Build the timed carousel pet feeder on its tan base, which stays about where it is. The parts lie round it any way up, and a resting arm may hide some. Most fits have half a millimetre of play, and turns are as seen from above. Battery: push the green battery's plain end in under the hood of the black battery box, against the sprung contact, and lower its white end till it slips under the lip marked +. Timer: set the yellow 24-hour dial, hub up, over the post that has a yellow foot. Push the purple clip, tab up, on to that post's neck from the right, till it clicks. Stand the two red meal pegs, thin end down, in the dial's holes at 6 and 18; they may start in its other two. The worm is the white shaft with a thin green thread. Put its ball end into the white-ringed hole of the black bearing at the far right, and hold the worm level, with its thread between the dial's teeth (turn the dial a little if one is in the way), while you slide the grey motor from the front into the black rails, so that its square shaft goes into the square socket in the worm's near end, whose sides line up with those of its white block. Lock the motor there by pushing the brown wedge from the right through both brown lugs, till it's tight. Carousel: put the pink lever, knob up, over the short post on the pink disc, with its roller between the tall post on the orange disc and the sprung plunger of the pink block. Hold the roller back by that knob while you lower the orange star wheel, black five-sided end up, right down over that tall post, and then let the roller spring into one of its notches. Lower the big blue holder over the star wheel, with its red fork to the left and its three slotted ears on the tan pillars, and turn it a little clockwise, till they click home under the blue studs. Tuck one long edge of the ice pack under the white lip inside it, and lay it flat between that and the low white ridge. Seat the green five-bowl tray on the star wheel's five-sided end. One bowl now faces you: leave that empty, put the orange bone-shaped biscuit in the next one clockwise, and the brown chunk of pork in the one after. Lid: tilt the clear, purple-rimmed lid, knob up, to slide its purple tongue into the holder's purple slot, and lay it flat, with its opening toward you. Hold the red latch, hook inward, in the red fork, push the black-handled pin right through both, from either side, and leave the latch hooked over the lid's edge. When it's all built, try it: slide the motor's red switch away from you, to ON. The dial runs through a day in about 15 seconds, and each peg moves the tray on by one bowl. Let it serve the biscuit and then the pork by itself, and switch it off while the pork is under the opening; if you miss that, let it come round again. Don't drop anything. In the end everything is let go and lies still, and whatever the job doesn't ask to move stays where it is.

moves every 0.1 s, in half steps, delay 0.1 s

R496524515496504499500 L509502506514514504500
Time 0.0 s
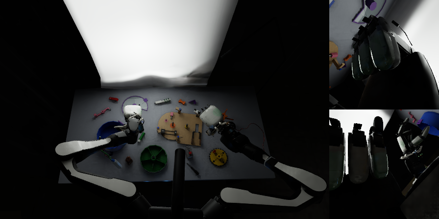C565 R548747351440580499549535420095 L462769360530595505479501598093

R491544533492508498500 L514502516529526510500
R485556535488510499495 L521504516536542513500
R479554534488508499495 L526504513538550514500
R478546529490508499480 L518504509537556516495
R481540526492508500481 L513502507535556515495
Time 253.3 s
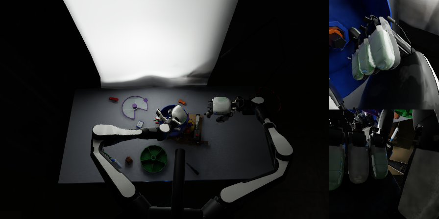C565 R565761361466574441593520470034 L511779365493600507565499576045

hold
hold
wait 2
L499504498500502500490
L497506497
L497506497500506500490
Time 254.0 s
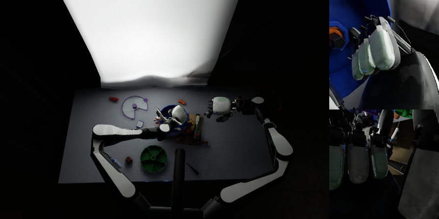C565 R565761361466574441593520470034 L511779365493600507565499576045

L499504498500510500490
L499504498500512500490
L499504498500514500490
L497504497500514500490
L496504499500514500490
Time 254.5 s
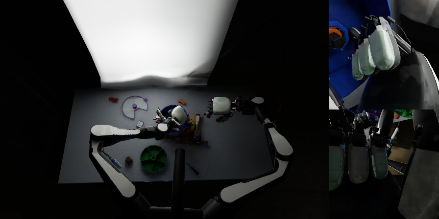C565 R565761361466574441593520470034 L512779365494600507572499570045

L496504499499514502490
L496504499499512502490
L497504497500512500490
L499504498500514500490
L499504498500514500490
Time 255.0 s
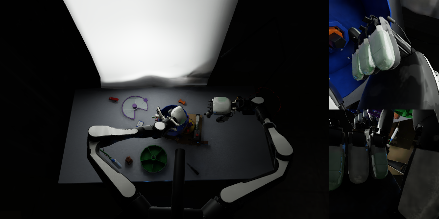C565 R565761361466574441593520470034 L511779365495600508577499563045

L500500500500500500490
L500500500500500500490
hold
hold
hold
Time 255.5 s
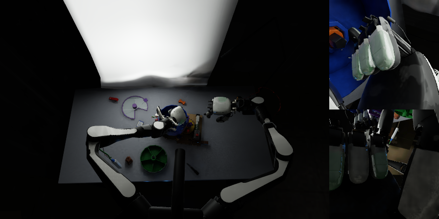C565 R565761361466574441593520470034 L511779365496600507578499562045

L501502498500504500490
L499502498500506500490
L501502498500508500490
L500502500500510500490
L500502500500510500490
L500502500502508501490
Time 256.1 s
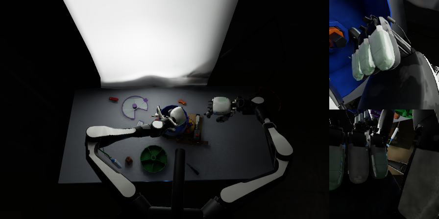C565 R565761361466574441593520470034 L511779365497600507581499558045

L500502500502508501490
L500502500501510502490
L500502500501512502490
L500502500502510501490
L500502500502508501490
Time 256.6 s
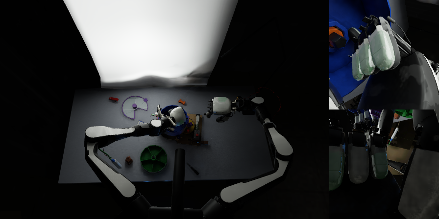C565 R565761361466574441593520470034 L511779365497600507584499554045

L500502500501506502490
hold
hold
hold
hold
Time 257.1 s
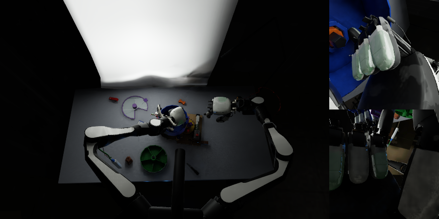C565 R565761361466574441593520470034 L511779365497600507585499552045

L500502500502502501515
L500502500502502501515
L500502500502500501511
L498502499500500500507
L498502499499500502507
